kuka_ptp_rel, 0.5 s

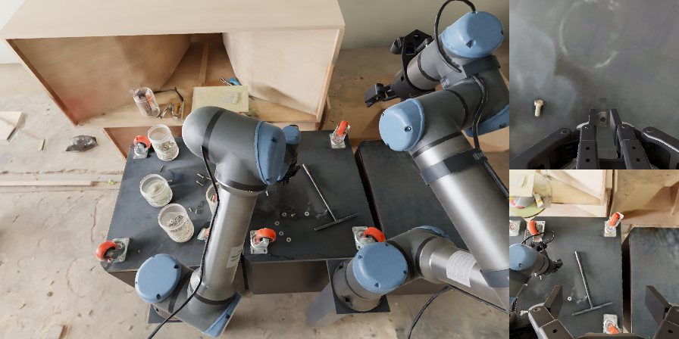R joints -71 -54 -112 -77 83 15, 373 -332 556, 46 2 -89, 2 -100 -1, 88. L joints -117 -130 -107 -33 90 -54, 458 -106 41, 0 0 -100, 44 -90 0, 18. Camera -184 28 1089, 56 0 -83, -4 -100 -2

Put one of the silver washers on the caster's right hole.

L: PTP_REL {A1 5.66, A2 -8.93, A3 20.79, A4 -11.70, A5 -0.03, A6 26.96}
L: GRIP(0.1)
